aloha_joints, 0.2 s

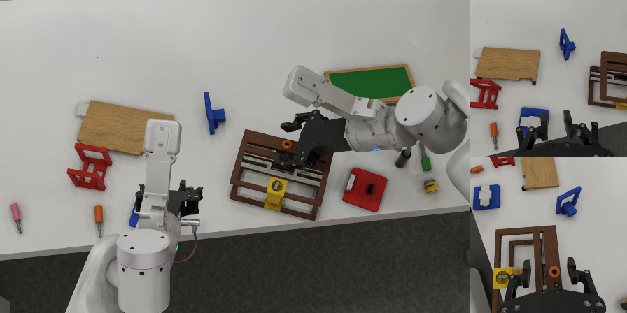R joints 63 20 -74 -45 37 19 45, 604 -42 108, 28 65 -71, 92 -39 0, 50. L joints -20 20 25 -99 -57 61 39, 538 142 137, 67 -11 -74, -17 -99 0, 22. Camera 193 89 1060, 38 -5 -92, -12 -99 0
[-0.354, 0.341, 0.442, -1.731, -0.993, 1.065, 0.689, 0.31, 1.095, 0.357, -1.288, -0.790, 0.651, 0.331, 0.791, 0.70]

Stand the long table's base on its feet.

[-0.356, 0.341, 0.444, -1.730, -0.993, 1.064, 0.688, 0.32, 1.093, 0.309, -1.297, -0.728, 0.642, 0.296, 0.793, 0.71]
